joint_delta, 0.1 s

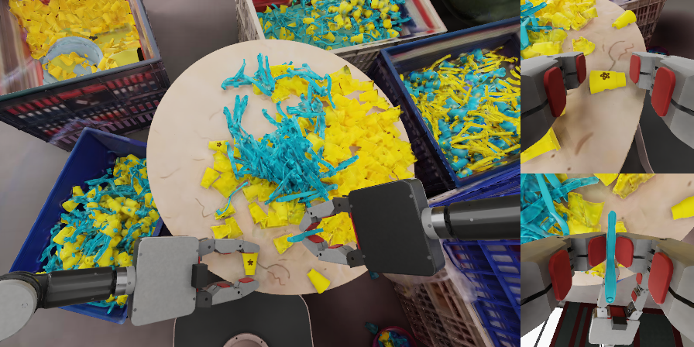R joints -64 82 -133 89 43 -82 -55, 411 -150 81, 2 49 -87, -99 -11 -8, 11. L joints -106 -95 126 -58 -66 53 94, 346 -24 30, -1 -84 -54, -99 10 -14, 66. Camera 393 9 668, 27 -10 -96, -7 -99 9

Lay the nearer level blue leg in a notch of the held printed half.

R500500500500500500500499 L487493494526492503516501
